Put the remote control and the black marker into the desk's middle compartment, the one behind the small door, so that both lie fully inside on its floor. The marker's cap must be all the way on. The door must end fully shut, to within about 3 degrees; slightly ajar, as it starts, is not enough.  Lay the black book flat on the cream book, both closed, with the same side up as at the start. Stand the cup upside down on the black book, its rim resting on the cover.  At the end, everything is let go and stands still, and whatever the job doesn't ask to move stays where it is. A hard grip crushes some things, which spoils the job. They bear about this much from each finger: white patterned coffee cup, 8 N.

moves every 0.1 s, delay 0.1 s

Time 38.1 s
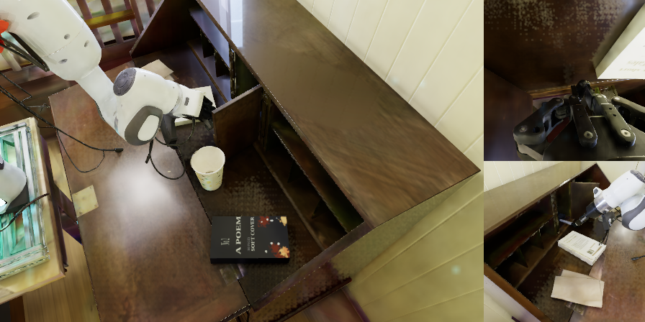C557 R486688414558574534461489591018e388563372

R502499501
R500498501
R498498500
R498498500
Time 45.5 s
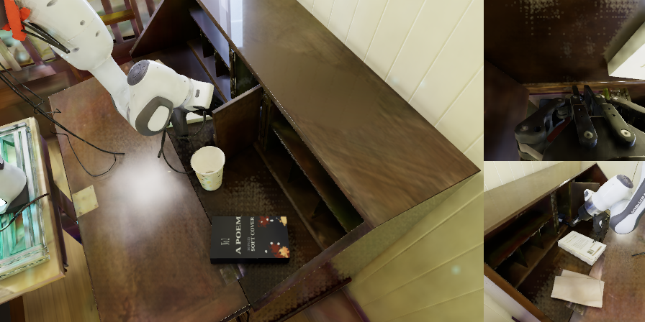C557 R493691417562574526461500592014e388568383

hold
hold
hold
hold
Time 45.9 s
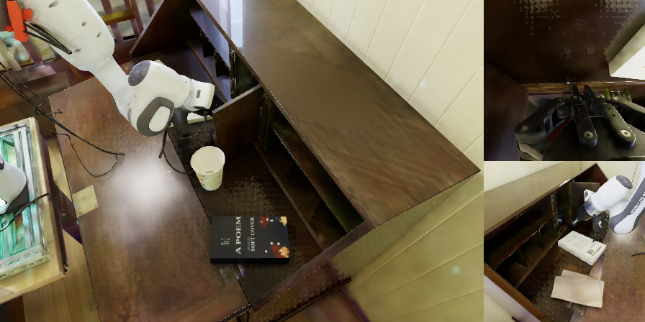C557 R494691417562574526461500592014e389569383

hold
R510499503
R521498506501499499490
R526499507501498498490
R527501506
R524504505499497499488
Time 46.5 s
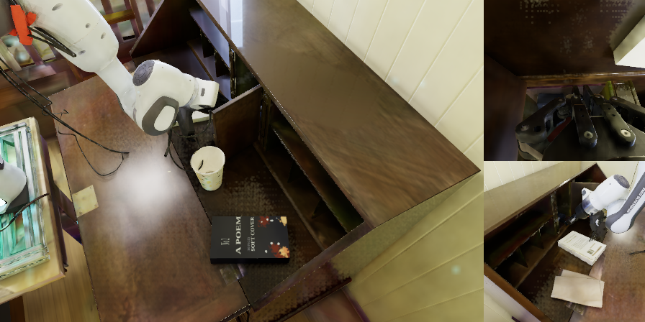C557 R499689419564572528461499592012e390570382

R522504505499497500490
R520504506499496499490
R520504507499496499490
R519505506500497498490
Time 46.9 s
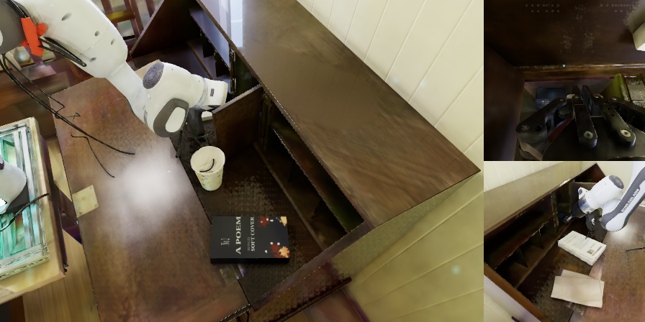C557 R505689420565570530459499591010e393574380

R519505507500497498490
R514505506499497499490
R510504506499497499490
R506503504
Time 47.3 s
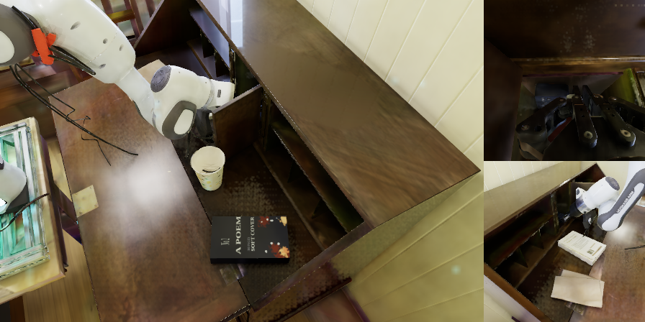C557 R510689422566568532457499590010e396578379

R503503503e503503493
R501502502e502501493
R500502501
R500502499
